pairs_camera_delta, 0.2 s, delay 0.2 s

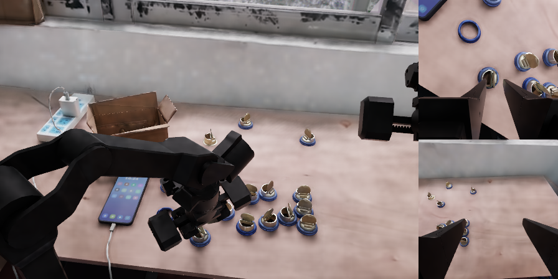R 323 -17 605, 14 7 99, 98 10 -15, 85. L -16 165 737, -2 51 86, 86 -42 27, 25. Camera 623, 0 -81 -59

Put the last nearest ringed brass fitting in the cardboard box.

R: rotation rx=+0.1 ry=+0.0 rz=+0.0 | L: position x=+0 y=+4 z=+7 rotation rx=+0.0 ry=-0.4 rz=-0.2 grip=-25
